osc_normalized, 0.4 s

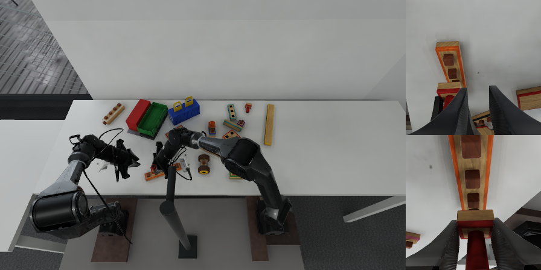R 194 152 67, -17 50 -85, -94 -34 -1, 30. L 206 231 101, 18 -44 -88, 94 34 2, 18. Camera -175 -37 889, 54 0 -84, 0 -100 0

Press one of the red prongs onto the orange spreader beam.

[-0.003, 0.002, -0.004, 0.000, 0.000, 0.000, 1.00, 0.000, 0.000, 0.000, 0.000, 0.000, 0.000, 0.61]
